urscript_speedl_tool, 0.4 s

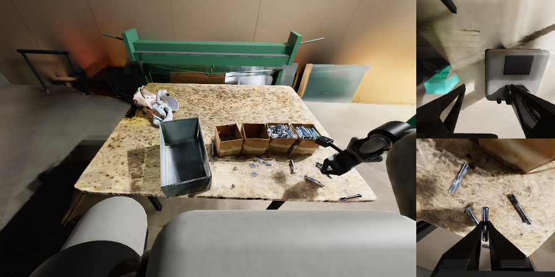R 472 510 318, -10 98 15, 91 2 42, 12. L -174 905 103, 0 99 14, 100 0 1, 89. Base. Camera 564, 0 71 70, 100 0 0

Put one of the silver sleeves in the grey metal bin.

speedl(in_tool([0.098, -0.211, -0.041, 0.08, -0.03, -0.67]), a=5) # right
rq_move(255) # right
speedl(in_tool([0.000, 0.000, 0.000, 0.00, 0.00, 0.00]), a=5) # left
rq_move(3) # left
set_base([0.000, 0.000, 0.000])
